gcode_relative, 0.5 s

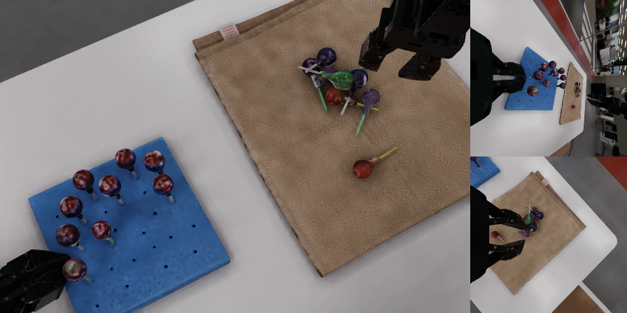R 513 -336 87, 17 -4 -99, -65 -76 -7, 31. L 491 147 27, 29 -73 -62, -94 -34 -3, 0. Camera 236 38 745, 36 -19 -91, -46 -89 0

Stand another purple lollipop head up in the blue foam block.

T1 G91 G1 X-4.4 Y4.8 Z-1.4 A0.0 B0.0 C0.0 S32.0
